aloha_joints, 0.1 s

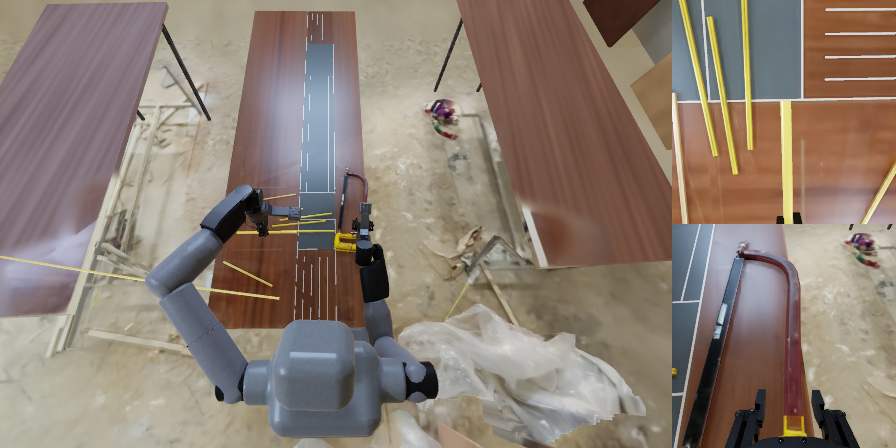R joints 18 -4 -10 -93 17 58 -29, 591 -147 49, 77 -7 -64, -9 -100 -1, 43. L joints -115 33 133 -74 -40 26 -69, 509 240 127, 0 -1 -100, -100 -1 0, 7. Camera 44 -15 1226, 41 -1 -91, -1 -100 1
[-2.009, 0.579, 2.318, -1.286, -0.701, 0.451, -1.198, 0.10, 0.311, -0.078, -0.167, -1.621, 0.291, 1.011, -0.498, 0.61]

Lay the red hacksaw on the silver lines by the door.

[-2.009, 0.579, 2.318, -1.286, -0.701, 0.450, -1.198, 0.00, 0.320, -0.075, -0.165, -1.597, 0.297, 1.001, -0.503, 0.60]
